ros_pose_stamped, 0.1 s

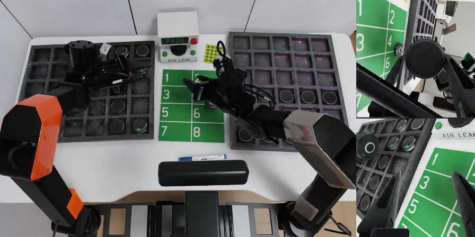R 379 -16 132, 70 60 -39, 38 -77 -51, 59. L 402 119 150, 37 -86 -36, 14 -33 93, 46. Camera 9 25 790, 35 1 -94, -2 -100 -2
right_pose: {position: {x: 0.3790, y: -0.0156, z: 0.1318}, orientation: {x: -0.833, y: -0.051, z: -0.440, w: 0.333}}
right_gripper: {position: 0.0594}
left_pose: {position: {x: 0.4020, y: 0.1195, z: 0.1499}, orientation: {x: 0.807, y: 0.166, z: 0.117, w: 0.554}}
left_gripper: {position: 0.0461}

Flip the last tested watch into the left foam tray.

right_pose: {position: {x: 0.3651, y: -0.0472, z: 0.0924}, orientation: {x: -0.912, y: -0.041, z: -0.363, w: 0.185}}
right_gripper: {position: 0.0600}
left_pose: {position: {x: 0.3985, y: 0.1321, z: 0.1251}, orientation: {x: 0.873, y: 0.031, z: 0.225, w: 0.431}}
left_gripper: {position: 0.0344}
